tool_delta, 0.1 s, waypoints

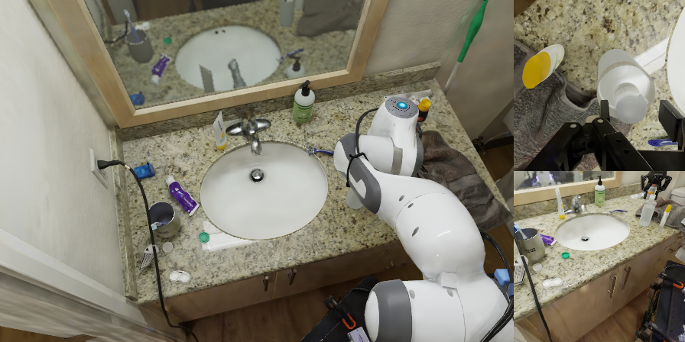R 305 1027 502, 0 100 -1, -94 1 33, 52. Camera 1172, 0 89 45, 100 0 0

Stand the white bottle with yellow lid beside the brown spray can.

R501500487500500501501
